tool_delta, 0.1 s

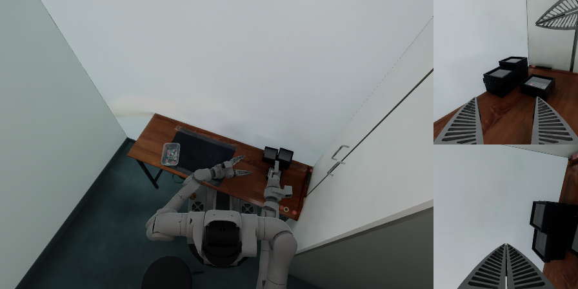R 337 1179 590, 26 14 96, 5 99 -16, 0. L 178 1309 644, 89 27 37, 35 13 -93, 101. Camera 1397, -1 85 52, 100 1 0

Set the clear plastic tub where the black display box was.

R500500500 L488485469508496497494
